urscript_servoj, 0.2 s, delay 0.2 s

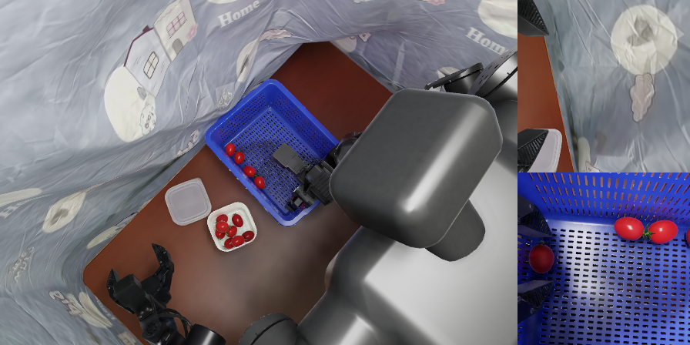R joints -9 -30 65 -92 -88 23 -55, 182 -57 34, 10 9 -99, 1 -100 -9, 54. L joints 25 7 21 -102 -2 15 -33, 372 342 174, 79 -20 -58, -24 -97 1, 103. Camera 122 172 1273, 15 -16 -98, -73 -68 0
servoj([-0.1529, -0.5204, 1.1411, -1.6126, -1.5293, 0.4004, -0.9578]) # right
rq_move(122) # right
servoj([0.4320, 0.1163, 0.3643, -1.7864, -0.0390, 0.2671, -0.5828]) # left
rq_move(0) # left

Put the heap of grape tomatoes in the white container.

servoj([-0.1576, -0.5054, 1.1462, -1.5804, -1.5195, 0.3967, -0.9391]) # right
rq_move(210) # right
